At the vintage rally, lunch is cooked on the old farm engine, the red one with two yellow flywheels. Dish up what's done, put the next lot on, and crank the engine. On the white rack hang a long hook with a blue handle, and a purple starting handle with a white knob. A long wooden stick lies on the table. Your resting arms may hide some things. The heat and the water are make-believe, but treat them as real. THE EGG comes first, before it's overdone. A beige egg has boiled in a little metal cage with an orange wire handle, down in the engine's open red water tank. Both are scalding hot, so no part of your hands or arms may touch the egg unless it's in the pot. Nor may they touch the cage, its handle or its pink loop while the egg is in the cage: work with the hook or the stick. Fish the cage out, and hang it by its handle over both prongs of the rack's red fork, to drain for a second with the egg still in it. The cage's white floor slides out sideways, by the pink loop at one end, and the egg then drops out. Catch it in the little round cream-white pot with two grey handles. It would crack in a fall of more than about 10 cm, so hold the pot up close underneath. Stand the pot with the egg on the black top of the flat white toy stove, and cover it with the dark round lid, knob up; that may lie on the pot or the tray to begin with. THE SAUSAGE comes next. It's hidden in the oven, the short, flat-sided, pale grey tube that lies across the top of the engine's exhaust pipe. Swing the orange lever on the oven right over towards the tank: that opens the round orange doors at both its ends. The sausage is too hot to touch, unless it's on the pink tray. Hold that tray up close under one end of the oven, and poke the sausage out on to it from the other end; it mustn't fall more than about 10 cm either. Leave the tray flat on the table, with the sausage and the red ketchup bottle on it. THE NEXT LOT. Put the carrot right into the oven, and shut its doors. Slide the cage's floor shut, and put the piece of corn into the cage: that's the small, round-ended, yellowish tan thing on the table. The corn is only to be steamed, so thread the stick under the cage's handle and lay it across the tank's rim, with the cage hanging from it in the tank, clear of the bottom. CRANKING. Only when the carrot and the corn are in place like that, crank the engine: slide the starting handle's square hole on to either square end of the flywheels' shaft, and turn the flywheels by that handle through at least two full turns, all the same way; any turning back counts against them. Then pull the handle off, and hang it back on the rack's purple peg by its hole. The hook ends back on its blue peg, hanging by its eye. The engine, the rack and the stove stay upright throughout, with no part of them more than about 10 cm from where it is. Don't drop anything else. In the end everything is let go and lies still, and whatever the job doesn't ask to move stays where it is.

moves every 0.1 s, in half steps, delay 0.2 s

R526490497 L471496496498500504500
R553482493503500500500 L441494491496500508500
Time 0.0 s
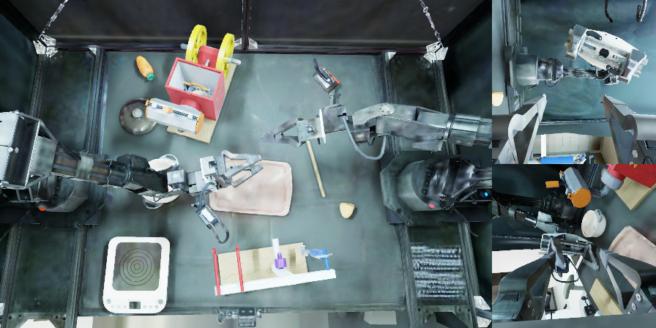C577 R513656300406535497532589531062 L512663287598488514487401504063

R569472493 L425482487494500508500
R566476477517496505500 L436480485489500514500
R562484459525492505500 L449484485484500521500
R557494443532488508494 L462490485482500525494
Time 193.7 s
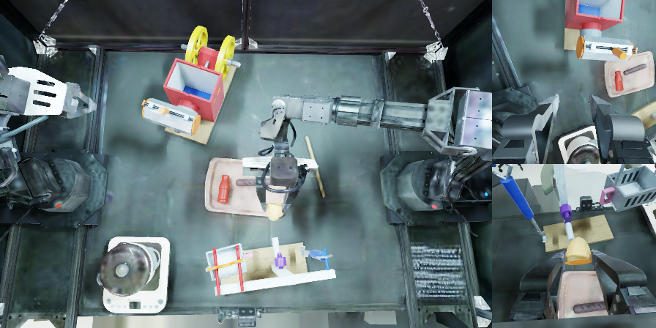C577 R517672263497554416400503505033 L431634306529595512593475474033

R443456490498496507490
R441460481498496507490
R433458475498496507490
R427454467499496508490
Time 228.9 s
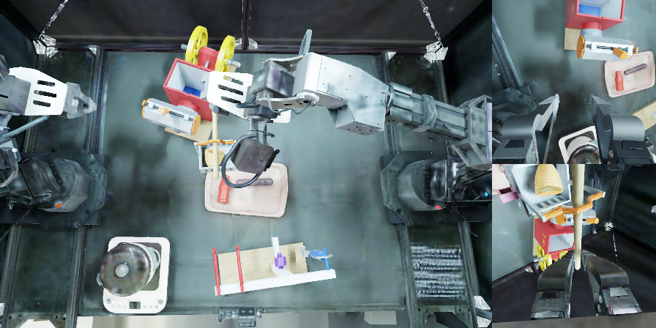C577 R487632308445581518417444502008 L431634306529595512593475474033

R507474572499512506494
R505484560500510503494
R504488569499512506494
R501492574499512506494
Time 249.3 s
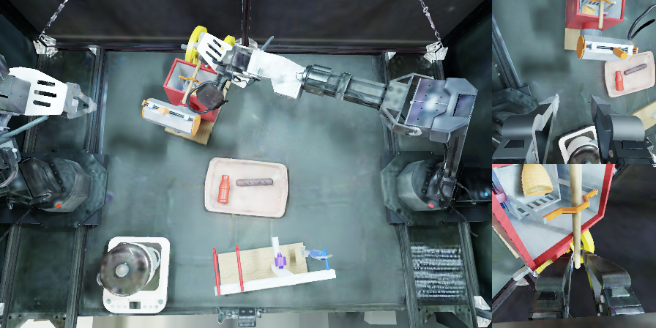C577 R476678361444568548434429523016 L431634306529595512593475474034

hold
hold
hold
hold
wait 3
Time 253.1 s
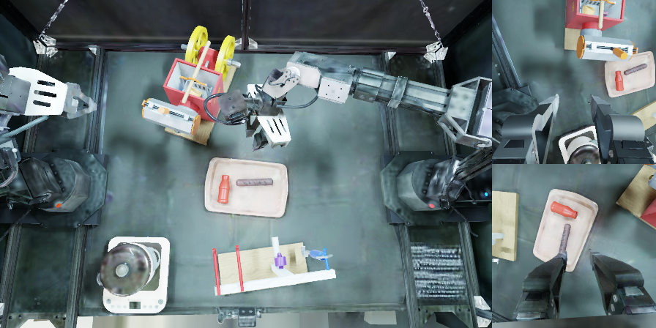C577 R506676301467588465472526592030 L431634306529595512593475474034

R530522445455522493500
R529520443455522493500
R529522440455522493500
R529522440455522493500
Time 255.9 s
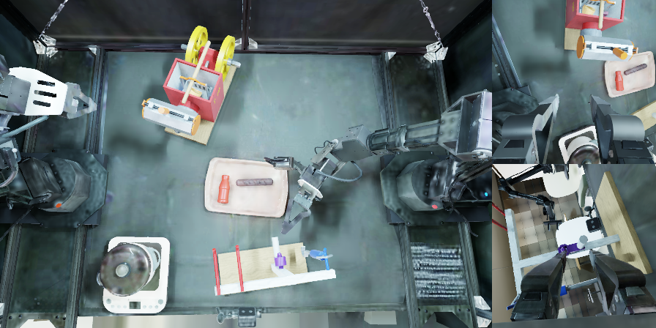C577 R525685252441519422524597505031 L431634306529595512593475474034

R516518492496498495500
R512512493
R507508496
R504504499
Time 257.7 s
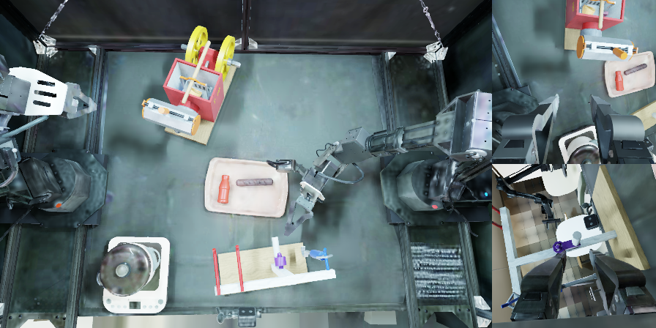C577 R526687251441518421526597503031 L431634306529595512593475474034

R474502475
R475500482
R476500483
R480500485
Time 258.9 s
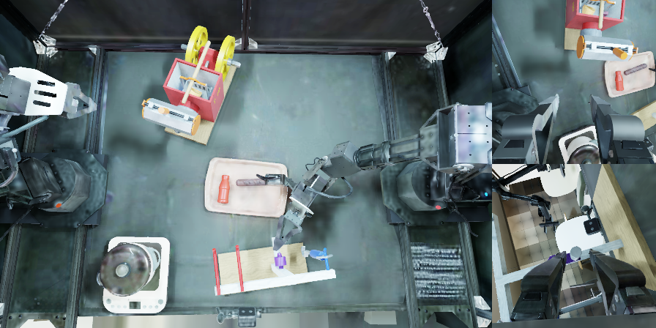C577 R520690243442519421527596503031 L431634306529595512593475474034

R494496499
hold
hold
hold
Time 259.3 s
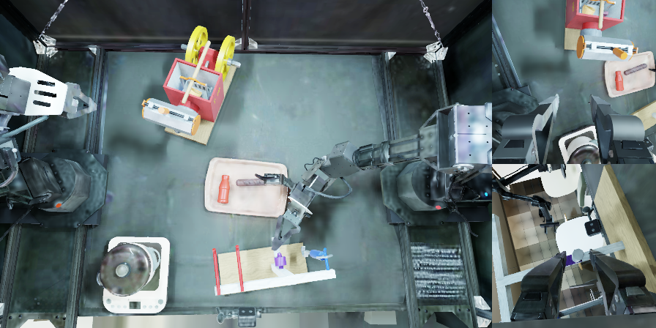C577 R520689243441519421526596503031 L431634306529595512593475474034

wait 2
R498500501500500500469
R498500501500500500469
R500500500500500500482
R500500500499500498488
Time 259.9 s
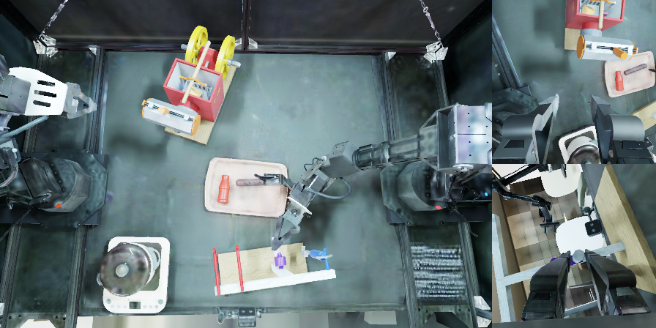C577 R519689243441518421526597503016 L431634306529595512593475474034

R502500499499500498488
R500502500500500497488
hold
hold
hold
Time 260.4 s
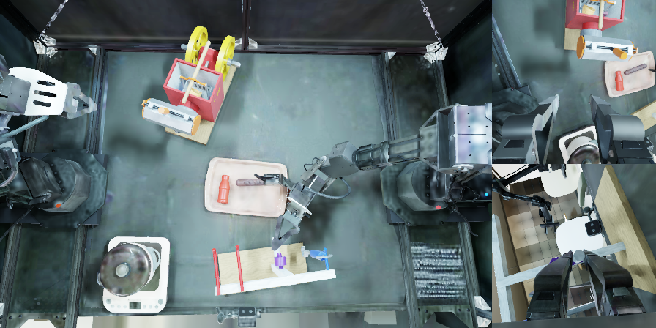C577 R519689243442519421526596503013 L431634306529595512593475474034

hold
hold
hold
R486494499
R473490496
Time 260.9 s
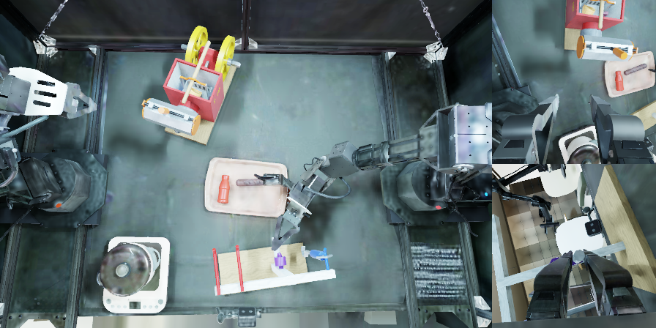C577 R519689243442519421527596503013 L431634306529595512593475474034

R465484495
R461480493
R464472493
R468466495
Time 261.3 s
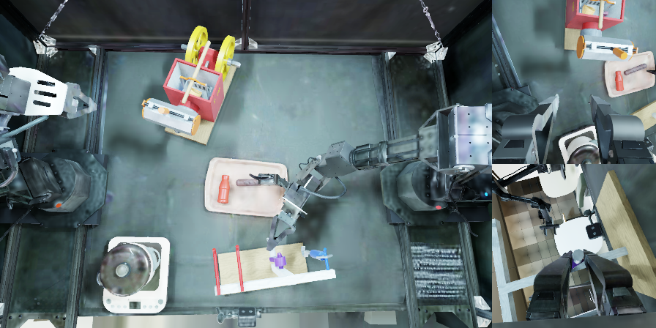C577 R516688243442520421527596505013 L431634306529595512593475474034

R477460498
R483454498
R487442503498502507490
R494436505496500508490
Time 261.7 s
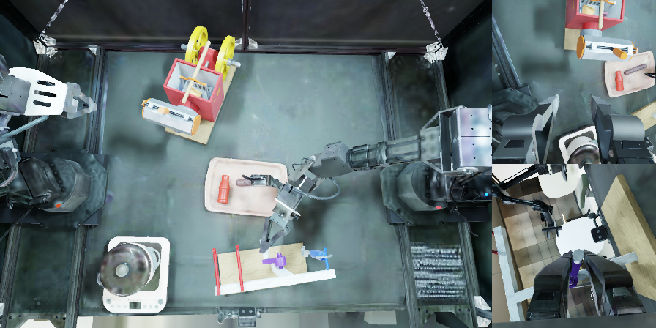C577 R512685242443521421529596505013 L431634306529595512593475474034

R508446504498500507490
R517454505
R528458506
R533464506
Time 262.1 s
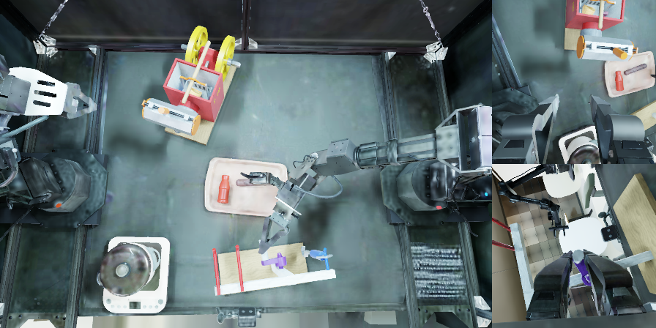C577 R511677242442520421527596504013 L431634306529595512593475474034

R538478508
R539486510
R526492510
R512494508
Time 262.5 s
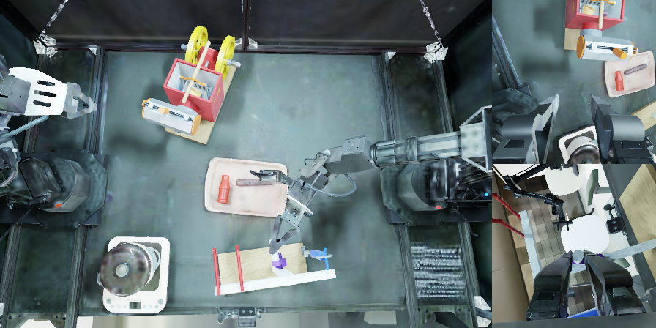C577 R517672242442519421526596504013 L431634306529595512593475474034

R505494506
R504496505
R501496507
R502496506
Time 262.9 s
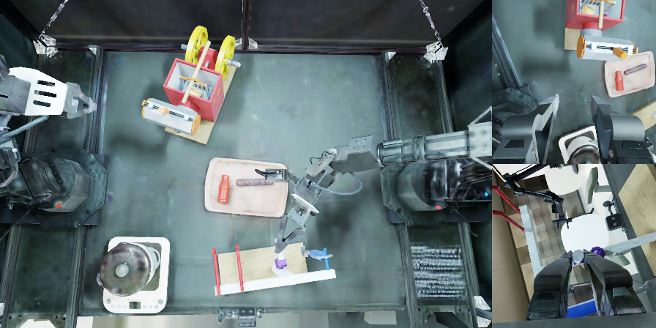C577 R519672242442519421526596504013 L431634306529595512593475474034

R500496513
R500496516
R496496521
R495496522
R494496521
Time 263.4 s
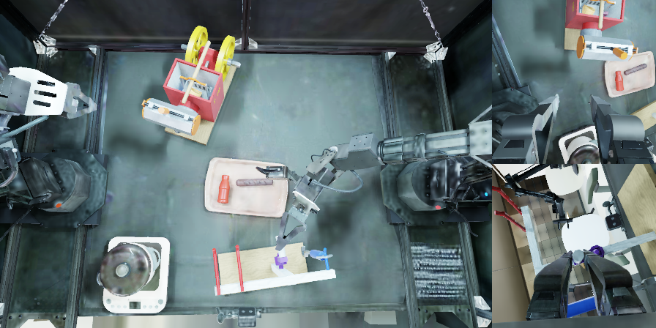C577 R519672244442519421526596503013 L431634306529595512593475474034

R492496522
R492496522
R491496523
R488496523
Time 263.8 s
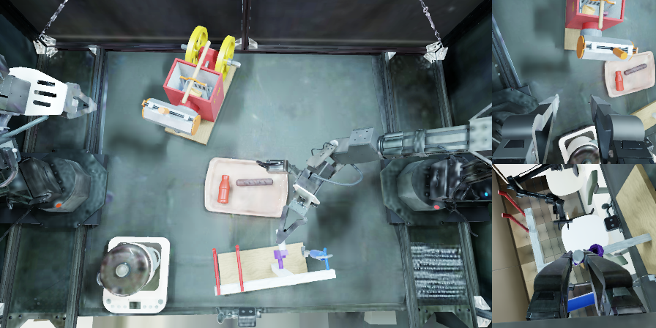C577 R519672248442519421526597504013 L431634306529595512593475474034

R491498520
R491502518
R491506518
R491506515
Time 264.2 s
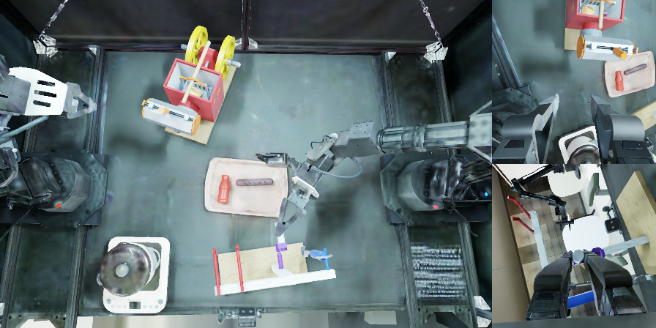C577 R519670251441518421525597503013 L431634306529595512593475474034

R493506511
R495508504
R494506502
R494506502
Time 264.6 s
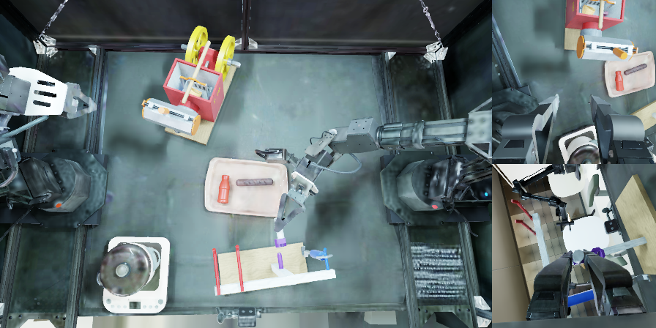C577 R518670253441518421525597503013 L431634306529595512593475474034

R494506502
R496504501
hold
hold
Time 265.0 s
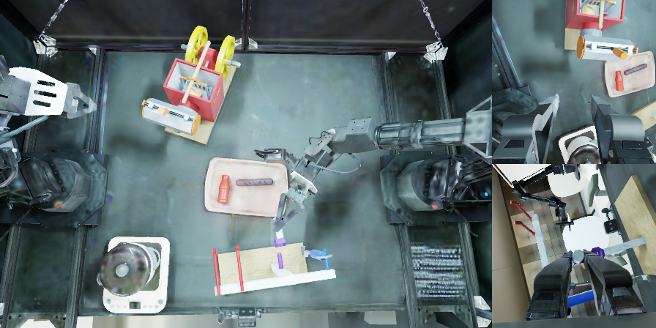C577 R518671253442518421525597503013 L431634306529595512593475474034

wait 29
R498500504500502497490
R499502508501504494490
R498502520502510493490
R499498527502512490490
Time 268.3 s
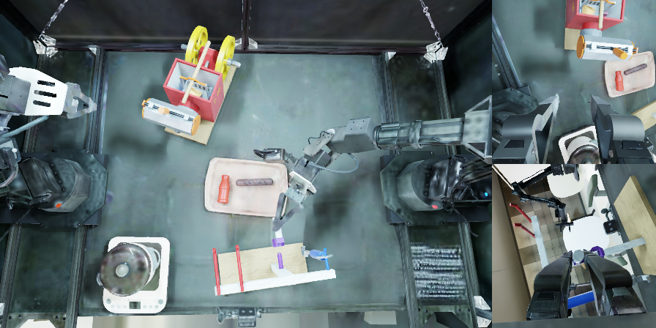C577 R518672254441518421527596502013 L431634306529595512593475474034

R500500538503518485490
R501504546503524482490
R501506556502528477490
R501506561501532476490
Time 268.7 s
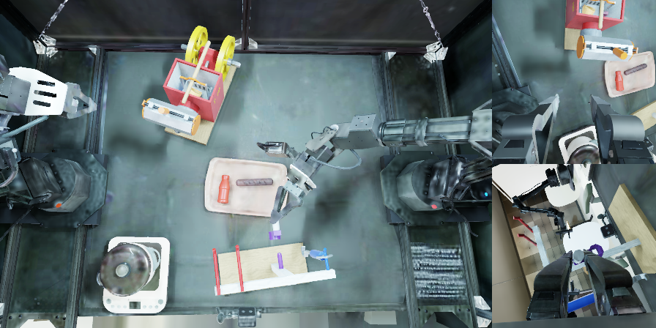C577 R517672259437524426535594501013 L431634306529595512593475474034

R503508567500534474490
R505510566499534473490
R503512567499534473490
R503510564497534474490
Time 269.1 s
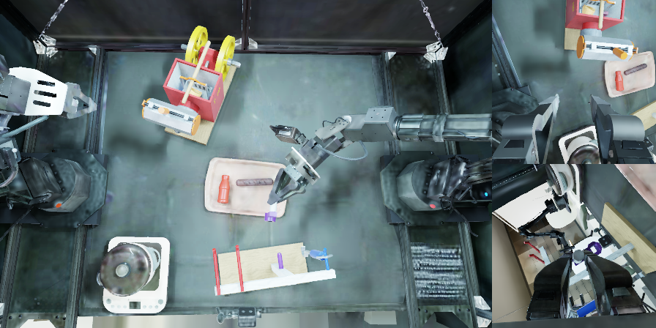C577 R516673269428534439548587492013 L431634306529595512593475474034

R502510566494534474490
R502510566494534474490
R502508568494534477490
R499506568494534477490
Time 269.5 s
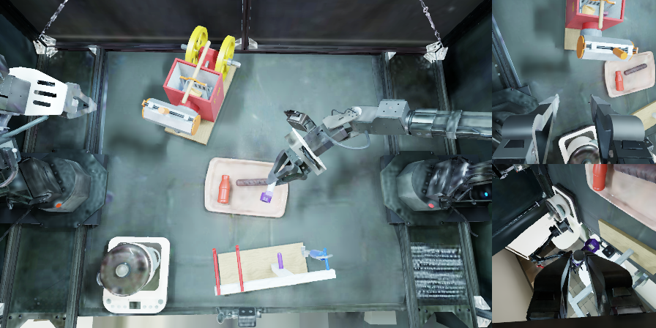C577 R516675280424545453560577477013 L431634306529595512593475474034

R498504571492534478490
R497502569491534479490
R499502568490534482490
R498502571490534482490
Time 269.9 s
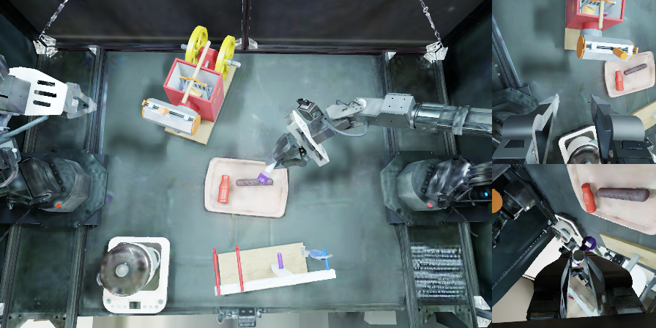C577 R516677291423554466564564458013 L431634306529595512593475474034

R498504571488534482490
R498504571486534483490
R500508570486534483490
R499512568486534483490
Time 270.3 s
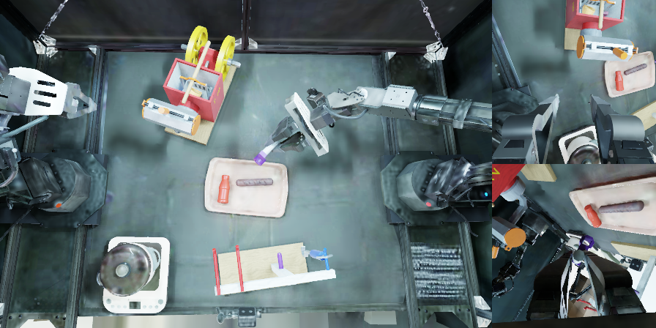C577 R516678302424561476560552439013 L431634306529595512593475474034

R499508568485534484490
R499510568483536485490
R497508569481536487490
R499508568481534487490
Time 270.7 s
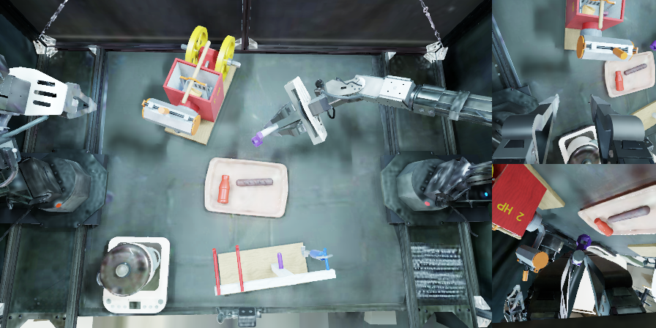C577 R516679313427566485550537422013 L431634306529595512593475474034

R500508570481534490490
R499506568480534491490
R499508565478534492490
R500506567478534492490
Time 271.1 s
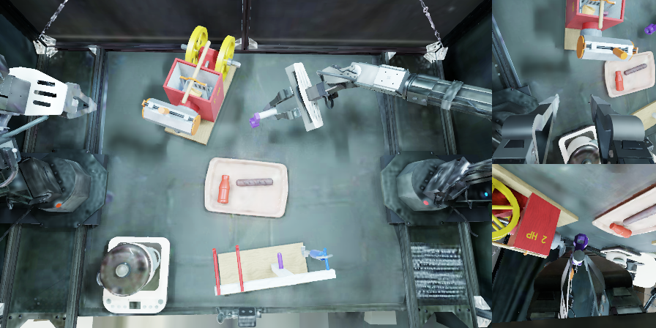C577 R516680324429570491533522408013 L431634306529595512593475474034

R500506567478534495490
R500504567476536496490
R499506565475536497490
R499504565476536499490
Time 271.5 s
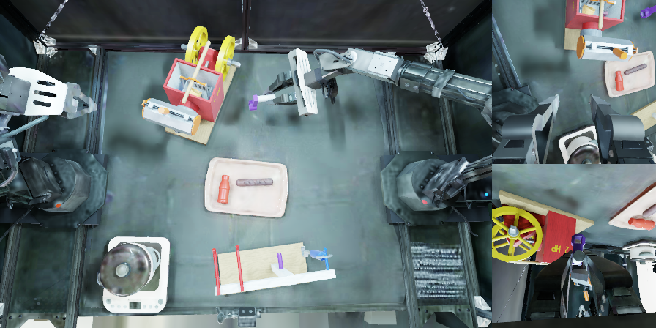C577 R516682334431572495514506401013 L431634306529595512593475474034

R499504565477534501490
R499502565478534502490
R498502561480532504490
R499500555481530505490
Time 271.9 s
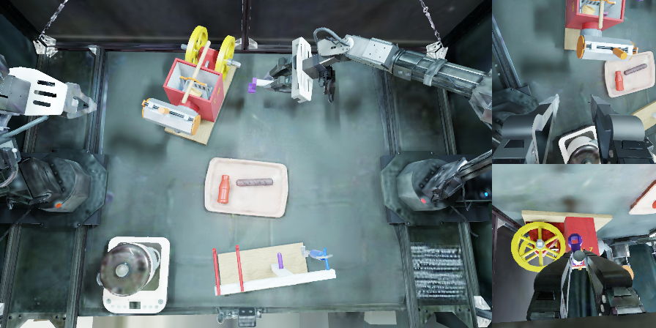C577 R515683345430572498492490401013 L431634306529595512593475474034

R497500541487522503490
R495502532491516502490
R493502526494514502490
R494504528494512502490
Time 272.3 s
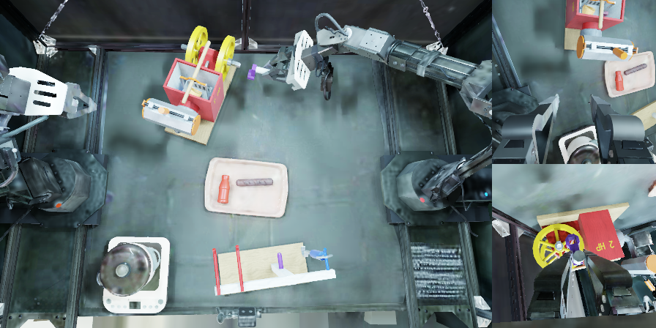C577 R515684352429571501477479405013 L431634306529595512593475474034

R496500521497510503490
R497502518497508503490
R493502516497508503490
R494504518498508501490
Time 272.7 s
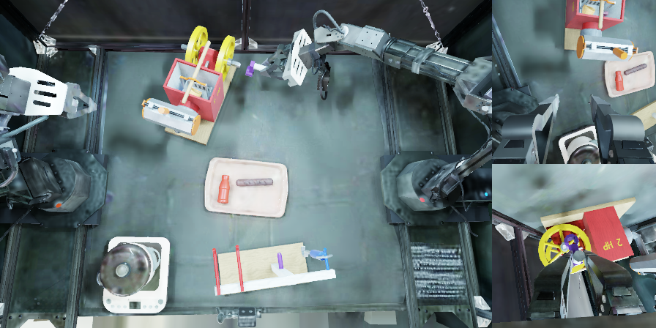C577 R514685355429570502473476407013 L431634306529595512593475474034

R494502518498508501490
R495500517498506501490
R497496513
R499496508
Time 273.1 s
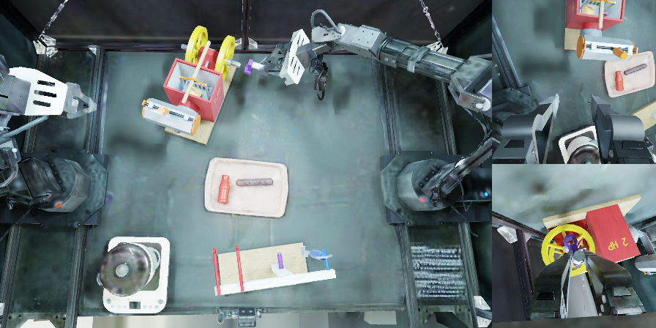C577 R513687356429570503470474408013 L431634306529595512593475474034

R502496509
R502496509
R501496507
R499496506
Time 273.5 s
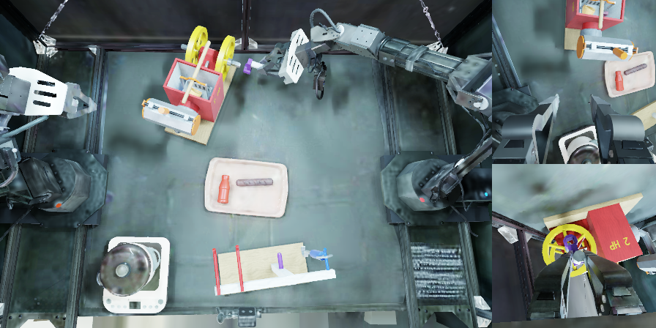C577 R512687357429570503470474408013 L431634306529595512593475474034

hold
hold
hold
hold
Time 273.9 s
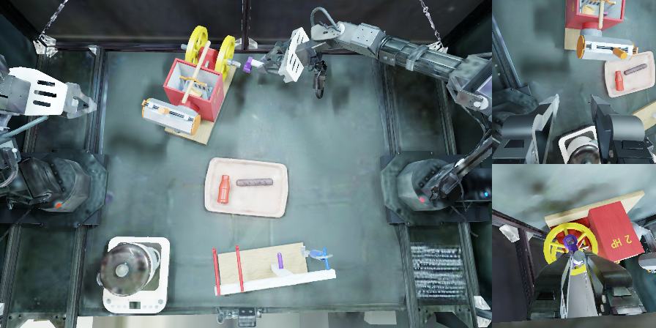C577 R512686358429570504469474409013 L431634306529595512593475474034

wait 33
R497504500500500497490
R490504500498498494490
R493508501498498494490
R493506495
R496504493
R497504490
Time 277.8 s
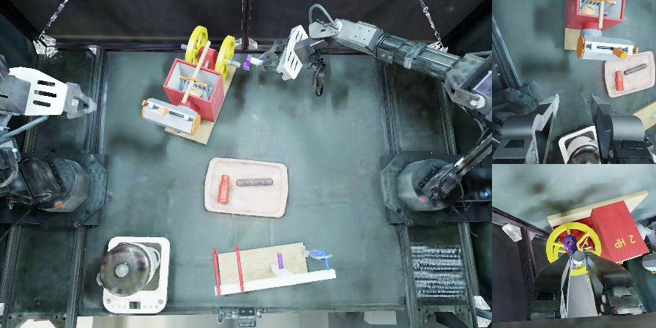C577 R512687359430571504468474409013 L431634306529595512593475474034

R496504493
R495500494
hold
hold
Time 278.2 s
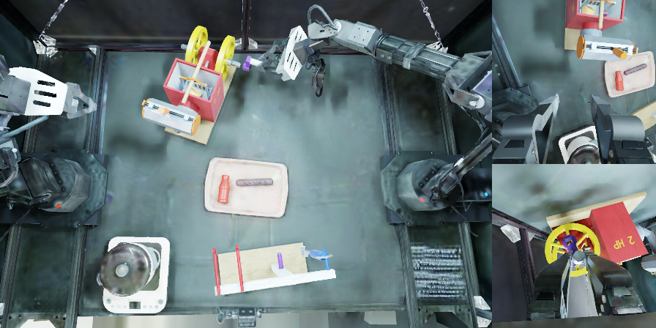C577 R511687359430572504469474409013 L431634306529595512593475474034

hold
R497500500
R493500504
R491502502
R491500502
R493500504
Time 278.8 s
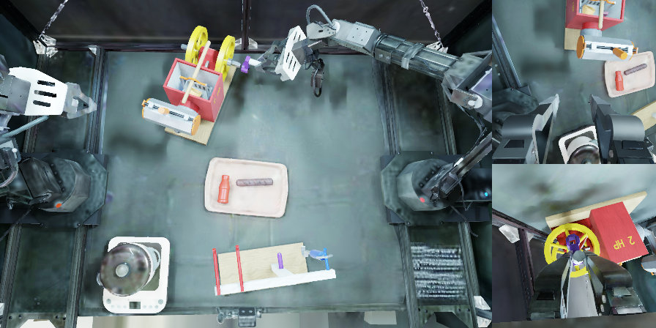C577 R511687359430572503469474409013 L431634306529595512593475474034

R494498505
R491498502
R493498504
R491498502
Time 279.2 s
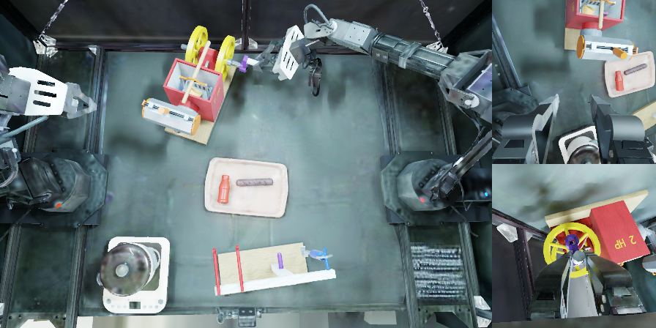C577 R509687359431572503469474409013 L431634306529595512593475474034

R500500500
R500500500
hold
hold
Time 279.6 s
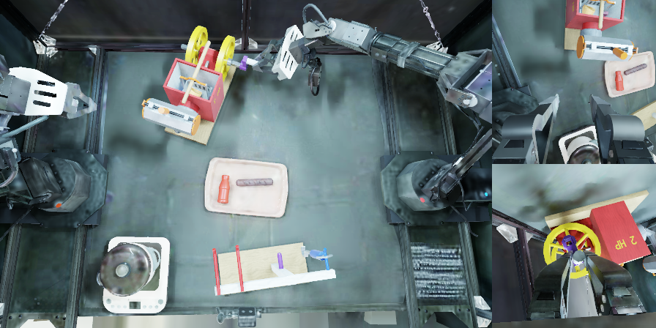C577 R509687359431572503469474409013 L431634306529595512593475474034

hold
R496498498
hold
R496498498
R496498498
R496498498
hold
R496500498
hold
R496496498
hold
R496498498
R493498501
R491498502
R487498503
R484498505
R480498504
R500500500
R500500500500500500490
R502498499
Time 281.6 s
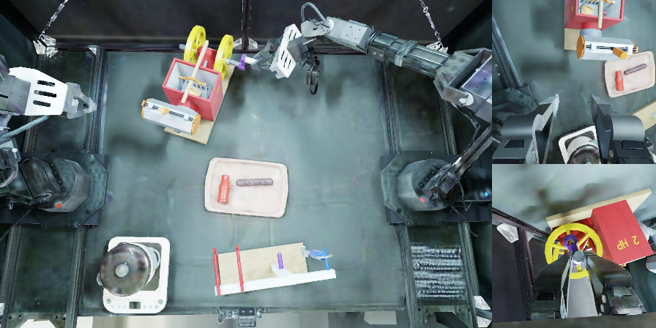C577 R508688360431572503468474409013 L431634306529595512593475474034

R504500502
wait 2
R502498499
R500498497502498499490
R496496495
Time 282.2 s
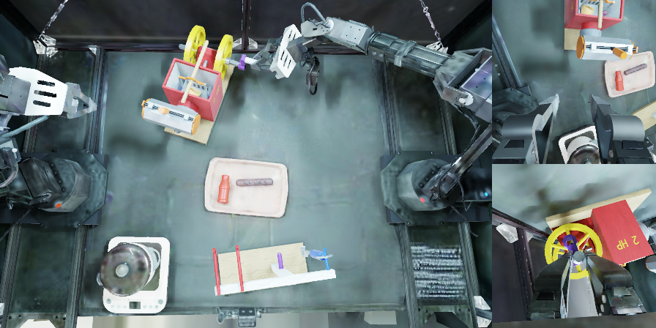C577 R508688360431572503468473409013 L431634306529595512593475474034

R496496495
R492494499
R488492502
R485496504
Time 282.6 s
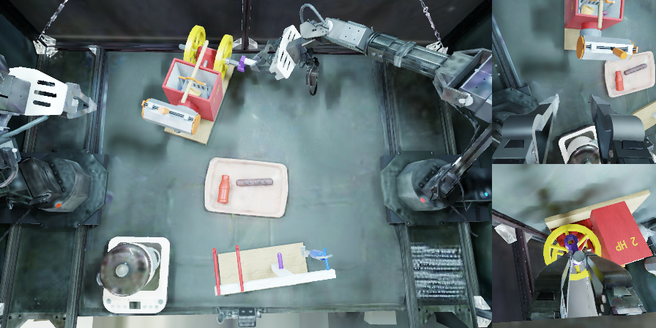C577 R508688360431573503469474409013 L431634306529595512593475474034

R500500500500500500490
R500500500
R500498497
hold
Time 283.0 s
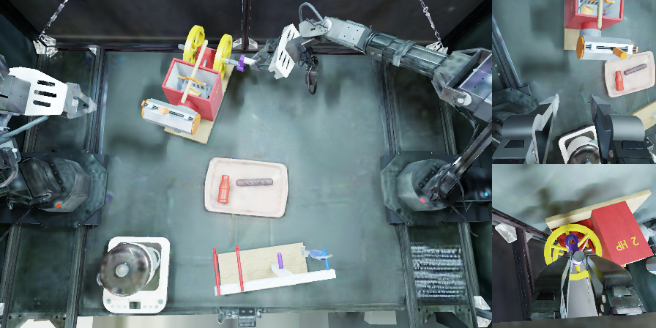C577 R508688360432573503468474409013 L431634306529595512593475474034

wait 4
R506498498
R512498498
R513492500503496503490
R511486504504494507490
R509484505505496506490
R510490510
R509490511
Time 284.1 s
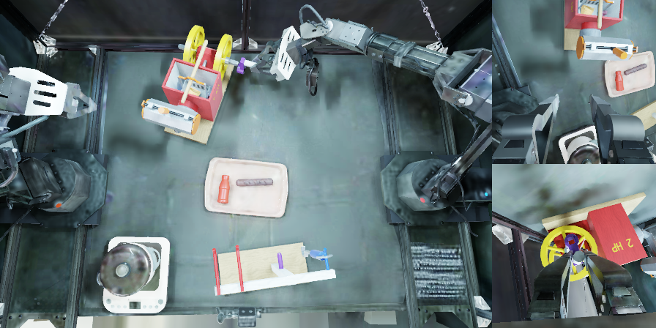C577 R508688359430572501472473408013 L431634306529595512593475474034

R510492510
R510490510
R506494508
R504498505
